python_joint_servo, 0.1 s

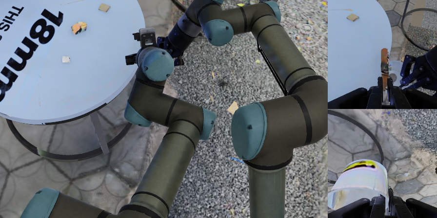R joints 92 -53 74 -93 -53 -114, 641 68 441, -27 59 -76, -93 -37 4, 7. L joints 57 -84 111 -147 -70 154, 629 111 552, 58 3 -82, 0 -100 -4, 10. Camera 2 173 1655, 37 -7 -93, -19 -98 0
right.servo_j([1.604, -0.921, 1.285, -1.630, -0.925, -1.993])
right.gripper.move(0.007)
left.servo_j([0.991, -1.469, 1.933, -2.560, -1.220, 2.687])
left.gripper.move(0.010)

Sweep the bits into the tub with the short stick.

right.gripper.move(0.000)
left.servo_j([0.994, -1.475, 1.927, -2.551, -1.222, 2.690])
left.gripper.move(0.000)
